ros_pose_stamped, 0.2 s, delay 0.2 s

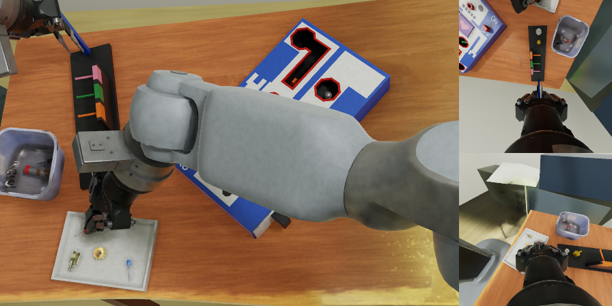R 364 189 17, -24 62 -74, 93 36 0, 5. L 625 233 131, 40 10 -91, -24 97 0, 16. Camera 152 -199 850, 36 21 -91, 8 -98 -19
right_pose: {position: {x: 0.3636, y: 0.1887, z: 0.0171}, orientation: {x: -0.527, y: -0.771, z: -0.202, w: 0.295}}
right_gripper: {position: 0.0049}
left_pose: {position: {x: 0.6254, y: 0.2331, z: 0.1310}, orientation: {x: -0.117, y: 0.970, z: 0.025, w: 0.211}}
left_gripper: {position: 0.0164}

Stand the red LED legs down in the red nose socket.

right_pose: {position: {x: 0.3660, y: 0.1803, z: 0.0430}, orientation: {x: -0.524, y: -0.779, z: -0.209, w: 0.275}}
right_gripper: {position: 0.0012}
